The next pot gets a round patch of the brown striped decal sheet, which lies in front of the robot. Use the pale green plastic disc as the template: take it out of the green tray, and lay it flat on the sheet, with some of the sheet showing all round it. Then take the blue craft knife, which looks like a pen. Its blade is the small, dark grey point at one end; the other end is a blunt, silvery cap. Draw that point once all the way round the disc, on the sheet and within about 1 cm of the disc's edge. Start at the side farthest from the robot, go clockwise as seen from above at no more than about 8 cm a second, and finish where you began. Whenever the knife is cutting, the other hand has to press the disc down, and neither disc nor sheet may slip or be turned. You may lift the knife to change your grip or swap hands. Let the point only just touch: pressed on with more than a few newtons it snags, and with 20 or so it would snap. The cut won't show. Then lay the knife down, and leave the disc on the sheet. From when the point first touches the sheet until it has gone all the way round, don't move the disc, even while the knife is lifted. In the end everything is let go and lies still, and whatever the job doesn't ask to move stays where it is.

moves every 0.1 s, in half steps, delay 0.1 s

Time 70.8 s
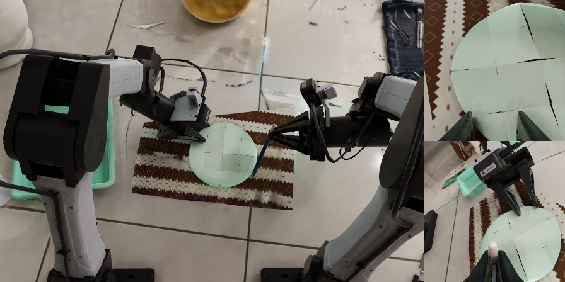C567 R528651319405529508523554581007 L499679331576563484476505403034

R466502494500486502493 L460592459484504534500
R466498500502490504493 L460592459484504534500
R464498502504490504493 L460592459484504534500
R463498504506490505493 L460592459484504534500
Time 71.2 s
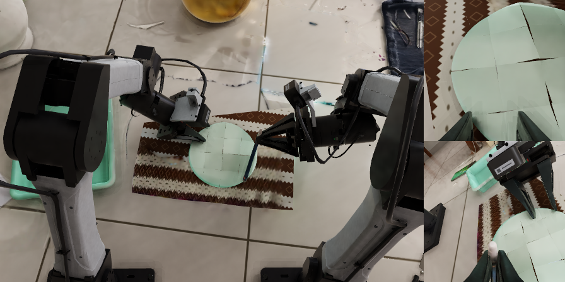C567 R522652317404529499515554583007 L499679331576563484476505403034

R463498504507490507493 L460592461484504534500
R465498504507492507493 L460592461484504534500
R465498506507492507493 L460592461484504534500
R465496506507492507493 L460592461486504535500
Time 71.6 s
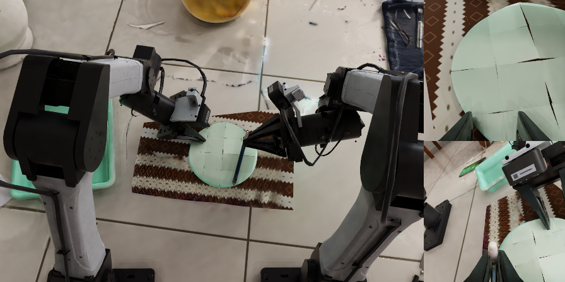C567 R516651315404528492508552585007 L499679331576563484476505403034

R465496506509494509493 L460592461486504533500
R467496508509494509493 L460592459484504534500
R467494508509496511493 L460592459484504534500
R469494510511496511493 L460592459484504534500
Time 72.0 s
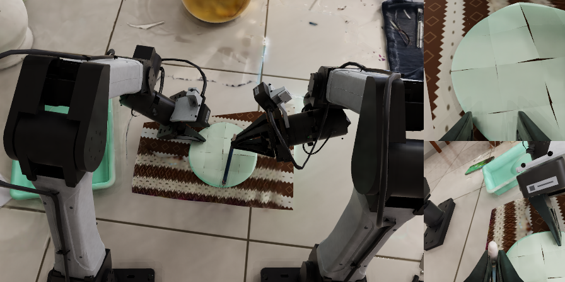C567 R510651314404526487501548588007 L499679331576563484476505403034

R469492510511498511493 L460592461484504534500
R471492511511498511493 L460592461484504534500
R471492511511498513493 L460592461484504534500
R472490513513498514493 L460592461486504535500
